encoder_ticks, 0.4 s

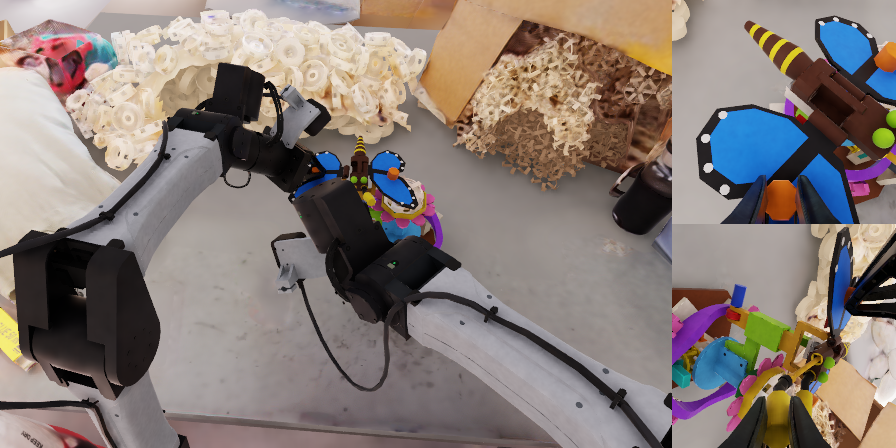R joints 49 85 73 -31 30 -79, 333 25 243, 80 16 -58, 51 35 79, 12. L joints -7 102 93 -40 31 22, 456 91 231, 49 -57 -66, -68 -73 12, 16. Camera -66 -12 752, 62 8 -78, 13 -99 0
2602,3010,2876,1701,2387,1144,12,1973,3214,3106,1588,2399,2296,16

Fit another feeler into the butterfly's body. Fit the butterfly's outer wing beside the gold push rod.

2602,3010,2876,1701,2387,1144,0,1978,3213,3104,1609,2394,2292,0
